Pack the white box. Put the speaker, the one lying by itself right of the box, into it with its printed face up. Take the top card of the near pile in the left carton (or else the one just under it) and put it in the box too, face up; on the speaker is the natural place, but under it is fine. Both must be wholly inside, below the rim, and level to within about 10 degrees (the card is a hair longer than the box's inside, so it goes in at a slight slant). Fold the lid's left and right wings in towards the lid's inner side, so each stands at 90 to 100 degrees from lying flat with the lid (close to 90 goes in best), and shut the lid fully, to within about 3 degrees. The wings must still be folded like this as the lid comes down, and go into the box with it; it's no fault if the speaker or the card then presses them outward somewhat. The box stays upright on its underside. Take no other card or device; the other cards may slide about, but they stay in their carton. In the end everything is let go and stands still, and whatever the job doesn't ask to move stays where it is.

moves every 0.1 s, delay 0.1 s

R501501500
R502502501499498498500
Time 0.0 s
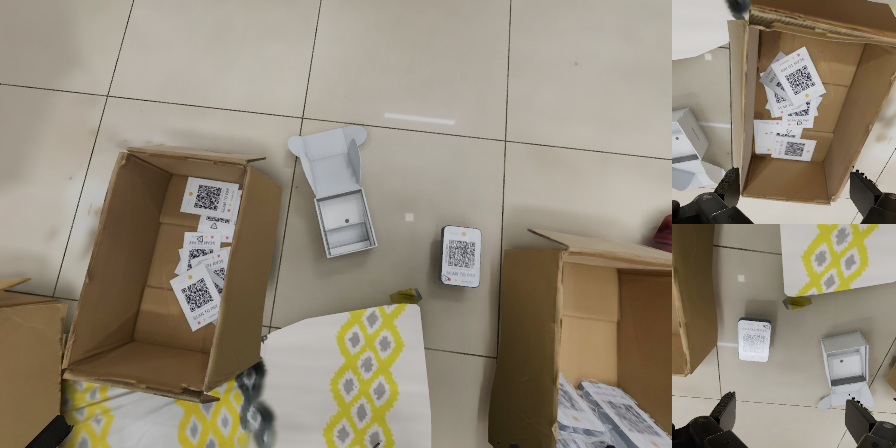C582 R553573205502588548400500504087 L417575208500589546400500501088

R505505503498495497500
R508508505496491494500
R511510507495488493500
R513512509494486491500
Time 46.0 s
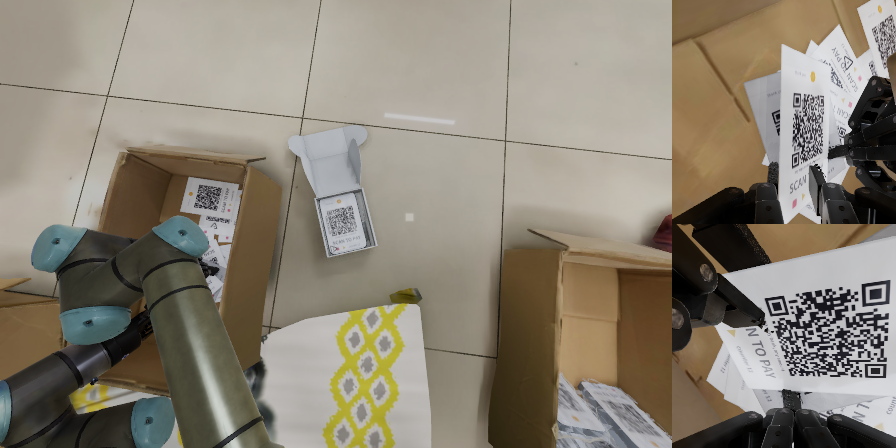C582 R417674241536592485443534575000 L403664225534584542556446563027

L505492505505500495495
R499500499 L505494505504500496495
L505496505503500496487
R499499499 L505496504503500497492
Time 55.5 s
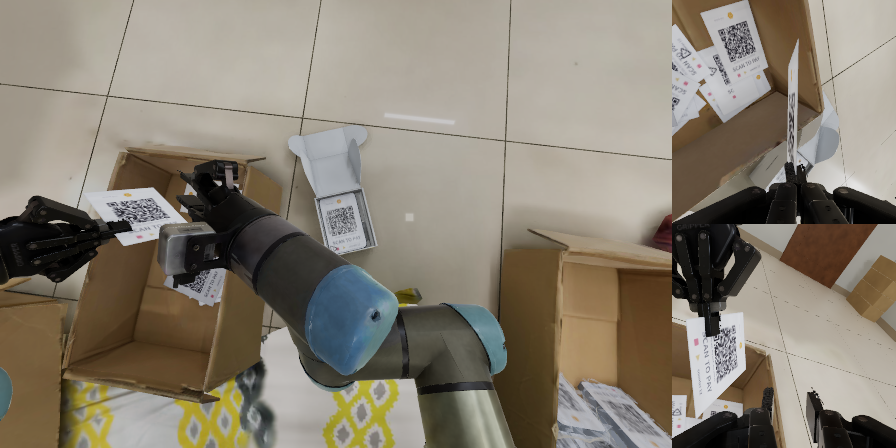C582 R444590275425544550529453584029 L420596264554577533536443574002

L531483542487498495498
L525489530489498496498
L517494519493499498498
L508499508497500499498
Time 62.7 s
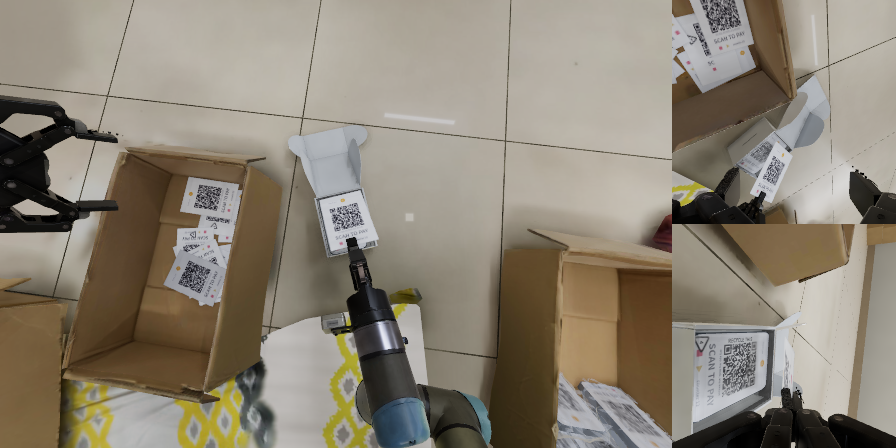C582 R506635260481547586487412545001 L428584278559578521530455584087

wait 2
R499506500
R499512502
R498517503501501501498
R499512502
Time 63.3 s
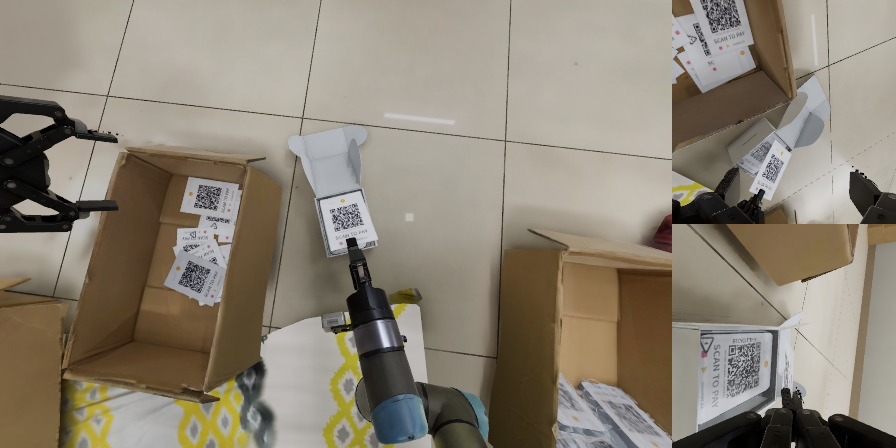C582 R506638260481547586488412545001 L428584278559578521530455584087

R498511502
R499512502
R499511502
R500507502
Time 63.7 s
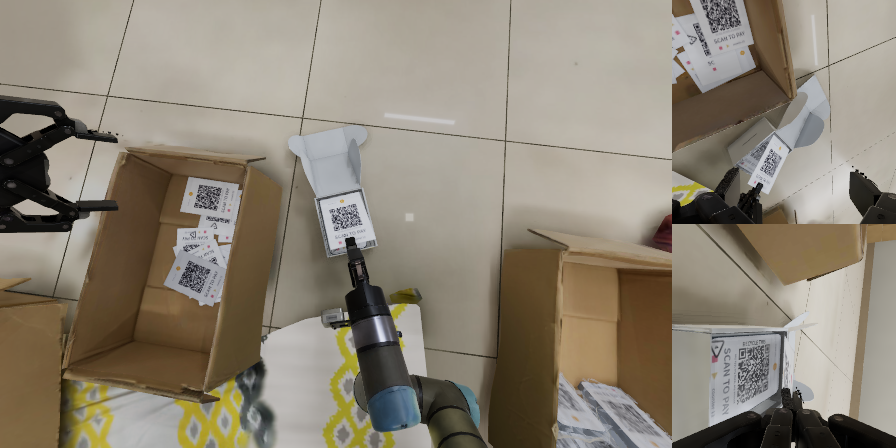C582 R505643261481546587489411545001 L428584278559578521530455584087

R499503501
R499503501
R499500501
R499498502501501500514
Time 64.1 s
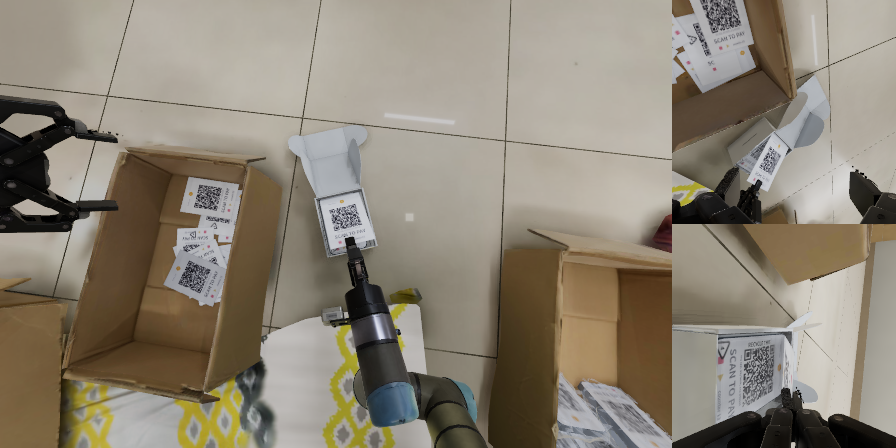C582 R505644261481546587489411545001 L428584278559578521530455584087

R499497503501501500512
R499498503501501500518
R499501502500500500506
R499506501500500500506
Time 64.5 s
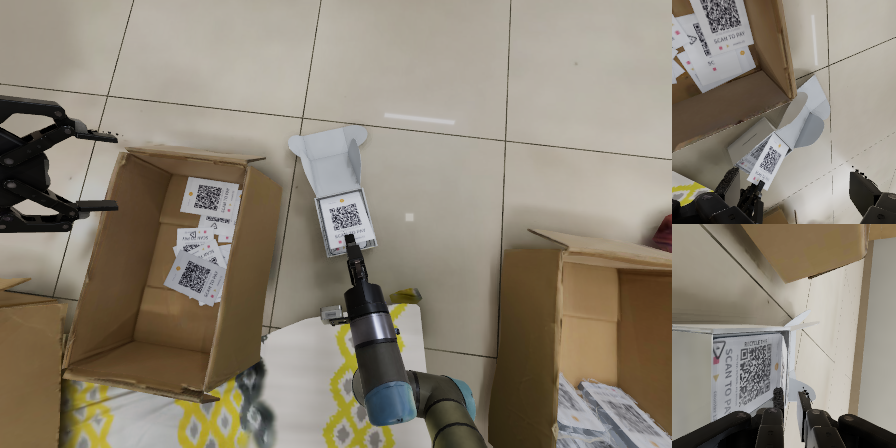C582 R505644262482545587489411544017 L428583278559578521530455584087

R500510500
R500513499
R500514499
R500514498
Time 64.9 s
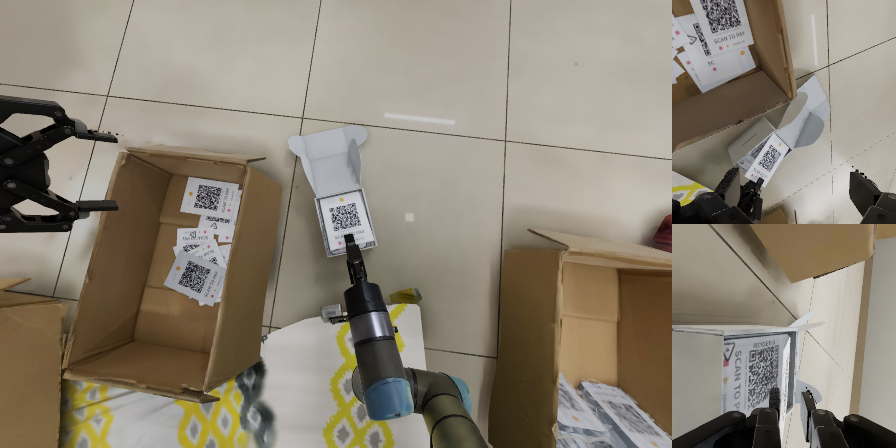C582 R505648261482545587489411544020 L428583278559578521530455584087

R501513497
R502509494
R502507491
R502505489
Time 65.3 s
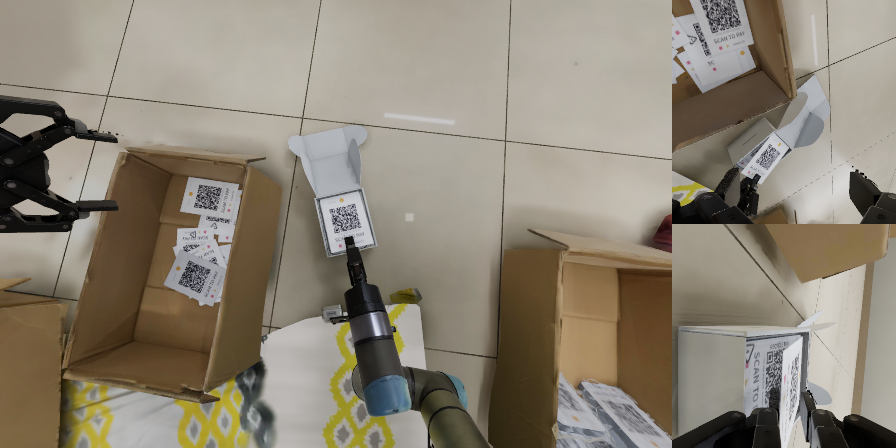C582 R505652260482545587489411544020 L428583278559578521530455584087

R502504489
R503502489
R503501489
R503498489
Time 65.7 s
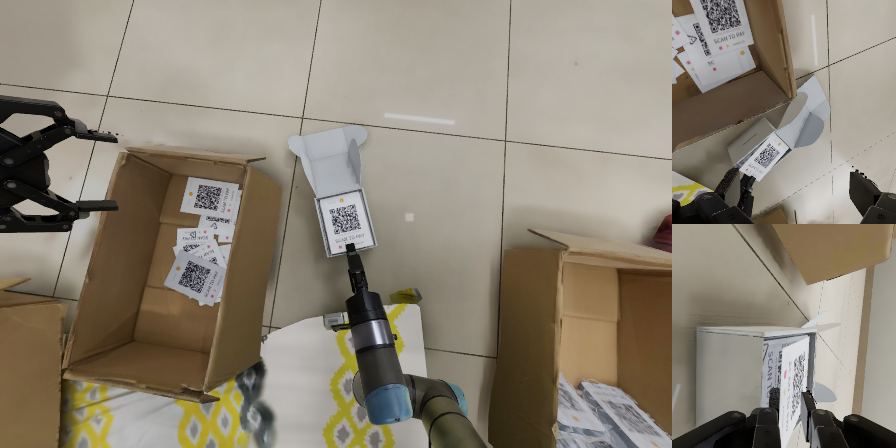C582 R506653256482545587489411544020 L428583278559578521530455584087

R502495490
R502488494500500500516
R501484498500500500515
R500482500500500500515
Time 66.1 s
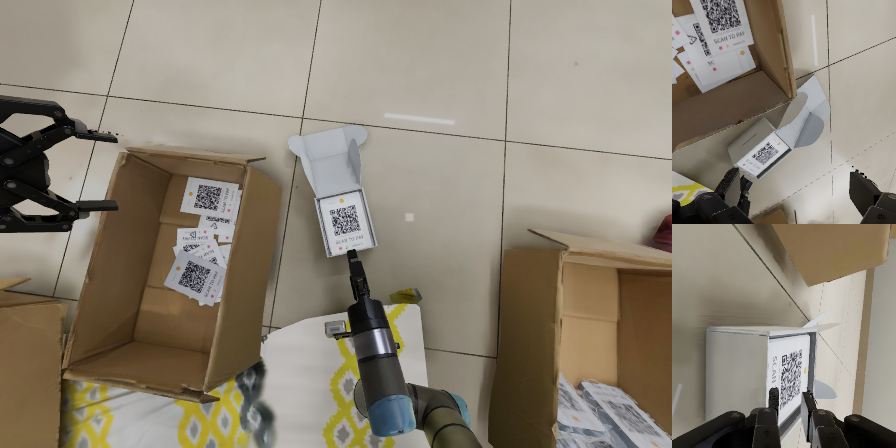C582 R507651253482546587489411544027 L428583278559578521530455584087

R500482500
R500485500
R499485501500500500515
R499485501500500500515
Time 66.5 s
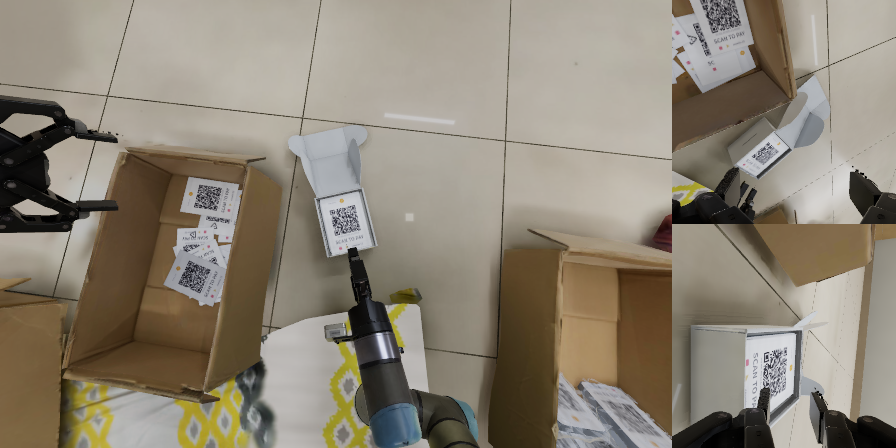C582 R507645253482546587489411544036 L428583278559578521530455584087

R499482501500500500513
R500481501
R500482501
R500487501
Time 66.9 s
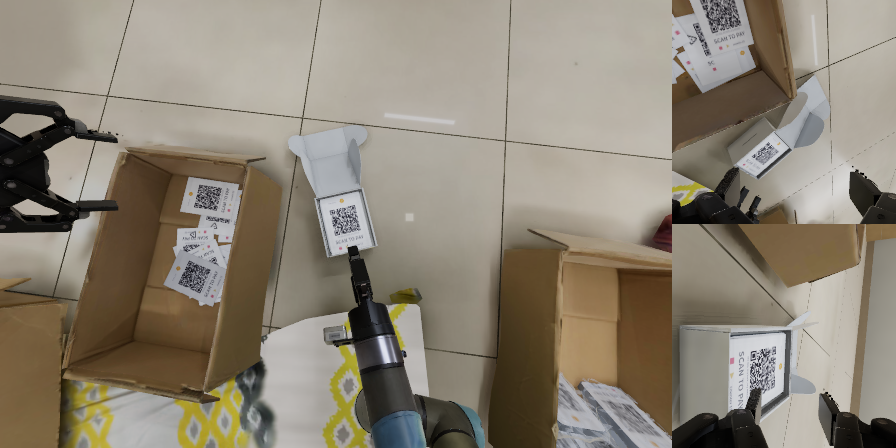C582 R507640253482546587490411545050 L428583278559578521530455584087

R500494501
R500498501
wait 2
R499499502
R499501506499501503500
R498504512497503506500
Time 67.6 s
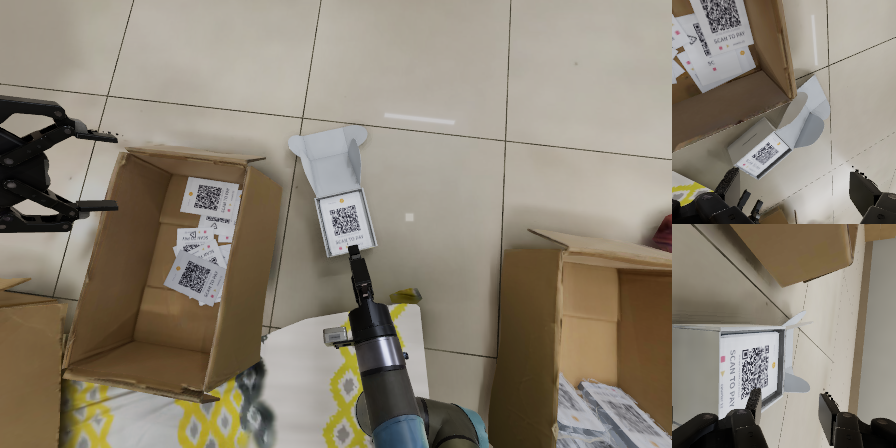C582 R507638254482546587490411545050 L428583278559578521530455584087

R498508518494505510500
R496510524492507512500
R496511529490509515500
R493512533488510517500
